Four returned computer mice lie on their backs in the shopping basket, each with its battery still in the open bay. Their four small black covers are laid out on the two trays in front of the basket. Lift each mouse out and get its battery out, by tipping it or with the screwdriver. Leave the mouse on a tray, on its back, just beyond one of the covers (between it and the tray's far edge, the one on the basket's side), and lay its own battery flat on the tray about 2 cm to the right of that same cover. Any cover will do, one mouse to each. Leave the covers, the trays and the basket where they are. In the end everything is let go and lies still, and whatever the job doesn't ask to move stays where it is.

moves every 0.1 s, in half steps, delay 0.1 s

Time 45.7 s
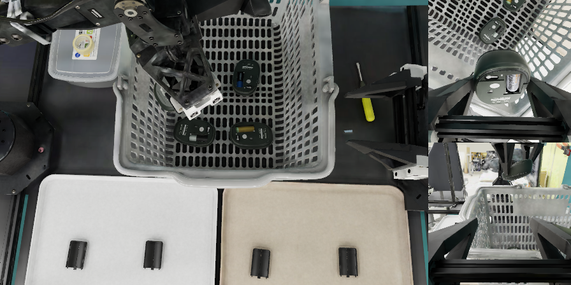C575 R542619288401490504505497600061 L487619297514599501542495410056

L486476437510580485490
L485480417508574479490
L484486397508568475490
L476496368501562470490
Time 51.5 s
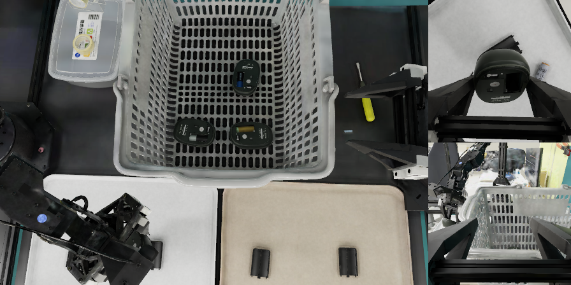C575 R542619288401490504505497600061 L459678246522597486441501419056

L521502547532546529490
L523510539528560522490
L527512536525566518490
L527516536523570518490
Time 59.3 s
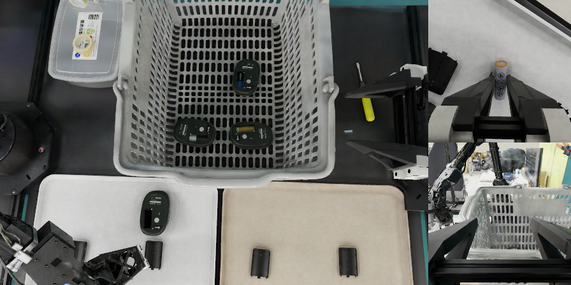C575 R542619288401490504505497600061 L446698232501600498411500454012

L499500502500500500488
L500490500
L502478501
L514458503500506500490
L530440499497512497490
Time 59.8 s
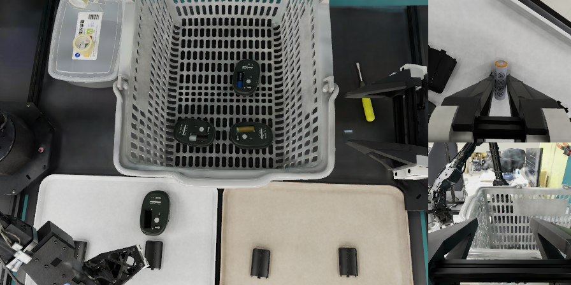C575 R542619288401490504505497600061 L445697233499600500411499454012

L569444503495532496490
L603454510495550496490
L623474520496558499490
L627492526498558499490
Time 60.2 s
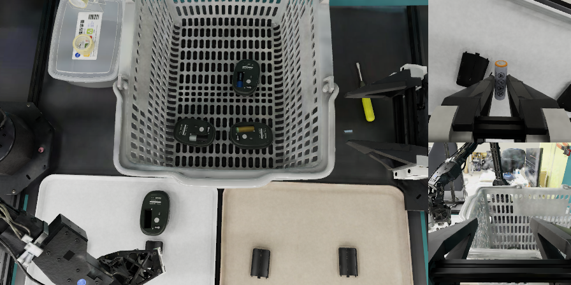C575 R542619288401490504505497600061 L460690236500600499402500481012

L600512519498544499490
L573524511499530497490
L539532500498516499490
L519532495497508497490
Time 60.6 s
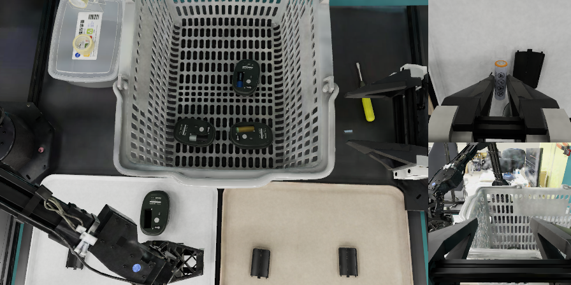C575 R542619288401490504505497600061 L473694240499600500400499503012

L511520494
L507510494
L501504498
hold
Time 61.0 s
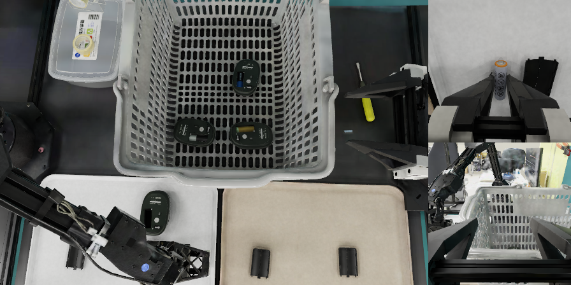C575 R542619288401490504505497600061 L474697239501600498400501504012

hold
hold
hold
hold
hold
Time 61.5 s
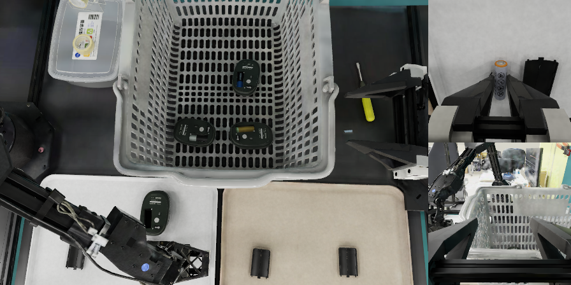C575 R542619288401490504505497600061 L474697239500600498400500504012

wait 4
L501498498500500500514
L502498501500500500514
L502498501500500500511
hold
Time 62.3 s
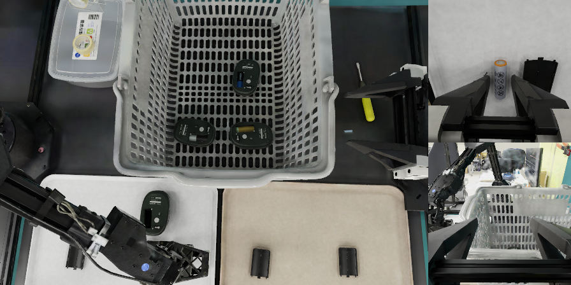C575 R542619288401490504505497600061 L474697239500600498400500504025

hold
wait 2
L503486499
L503474499
L511438498499490497500
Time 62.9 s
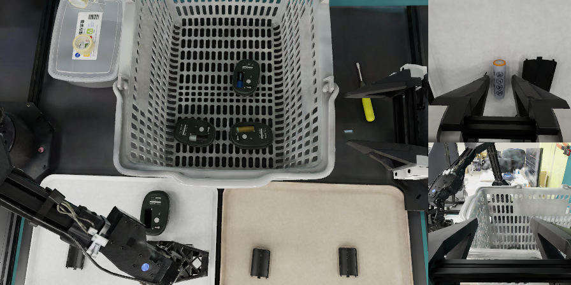C575 R542619288401490504505497600061 L473697239499600499400499504025

L522402498496480494500
L536366501494458489500
L544346508491440486500
L547330518489426485500
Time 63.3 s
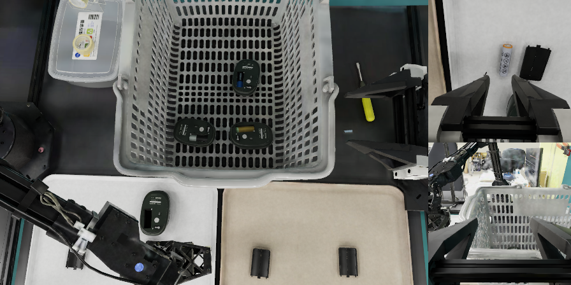C575 R542619288401490504505497600061 L477678239503600497402502482025

L542324525487420484500
L533322532484416485500
L522320537482416485500
L510326547482420486500
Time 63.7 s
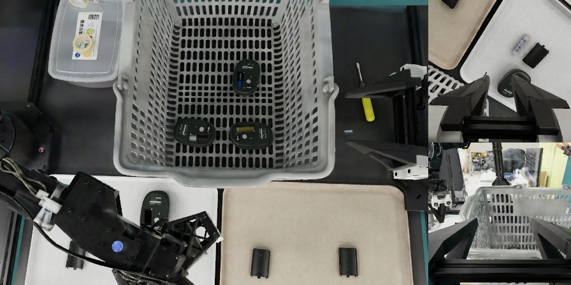C575 R542619288401490504505497600061 L483650244512599493424505435025

L501332554482422486500
L504362579485428490536
L508390600490434494536
L517430629496442499522
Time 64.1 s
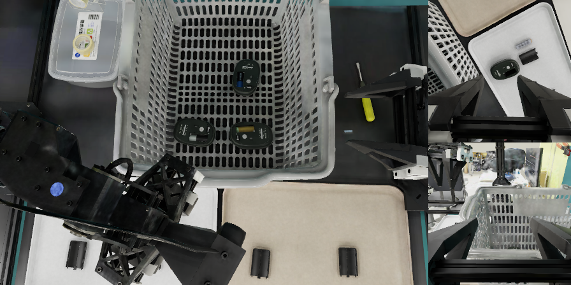C575 R542619288401490504505497600061 L484626256521597491460500408056

L521456645499448502500
L519484651502456505500
L514500651503464508500
L510536635508482518500
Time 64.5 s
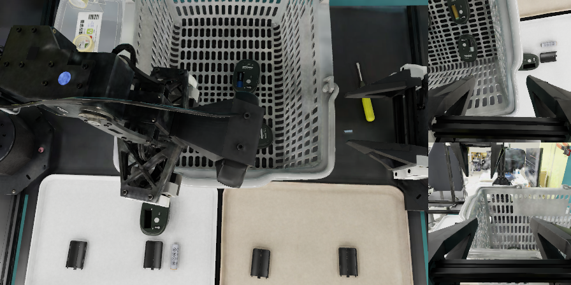C575 R542619288401490504505497600061 L487622282518598497486499401060

L507566621509500527500
L503604598507512537500
L495628584506518541500
L486640557504514540500
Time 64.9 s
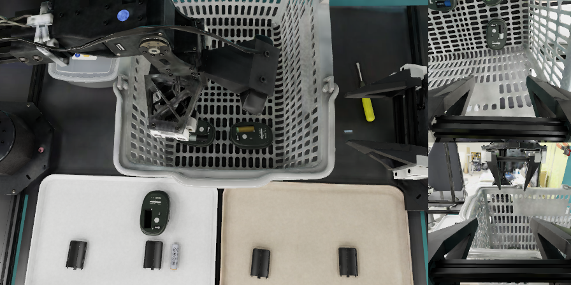C575 R542619288401490504505497600061 L487636301500600501481501402060

L478646534505508536500
L476648512505504532500
L473646503506502530500
L473636498506502524500
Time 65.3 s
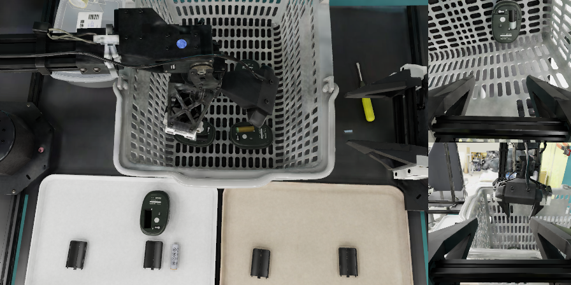C575 R542619288401490504505497600061 L483660305481598503478499403060

L472628495505502519500
L476608491504502512500
L478596491502500507500
L484570492
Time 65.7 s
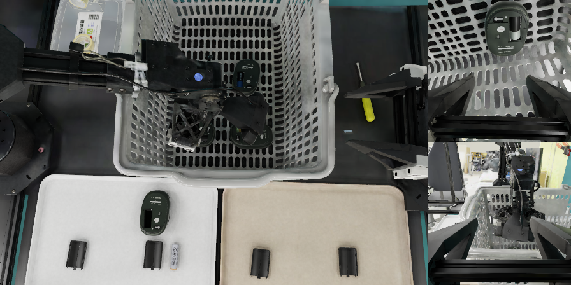C575 R542619288401490504505497600061 L479678305475597505477499403060

L485552494
L490530494
L493520495
L493512495
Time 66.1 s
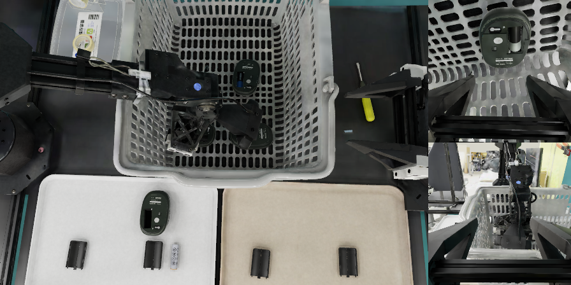C575 R542619288401490504505497600061 L478683305475597505477499403060

L493512495
L495510496
L495510496
L496508494
L497506497
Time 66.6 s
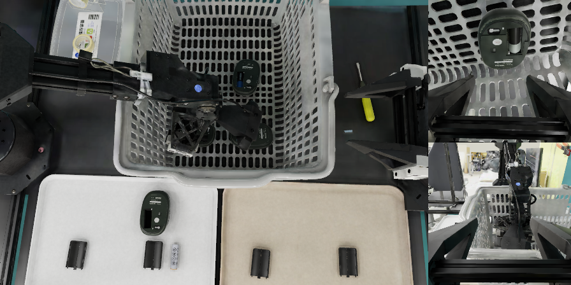C575 R542619288401490504505497600061 L478684304474596505478499403060

L499504497
hold
hold
hold
